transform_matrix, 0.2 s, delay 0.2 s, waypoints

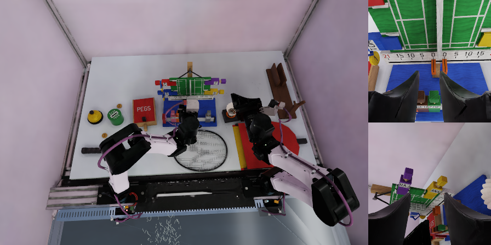R 320 -185 215, 100 6 -3, -1 -36 -93, 46. L 341 14 155, 100 -3 -5, -3 -100 -5, 26. Camera -184 38 978, 47 -1 -88, -4 -100 -2
right matrix: 0.064 -0.010 0.998 0.320 -0.933 -0.356 0.056 -0.185 0.354 -0.935 -0.032 0.215; gripper: 0.046
left matrix: 0.048 -0.033 0.998 0.341 -0.047 -0.998 -0.031 0.014 0.998 -0.045 -0.050 0.155; gripper: 0.026

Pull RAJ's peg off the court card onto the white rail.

right matrix: 0.003 0.003 1.000 0.335 -0.998 -0.063 0.004 -0.156 0.063 -0.998 0.003 0.238
left matrix: -0.006 -0.046 0.999 0.377 0.016 -0.999 -0.046 -0.001 1.000 0.016 0.007 0.177
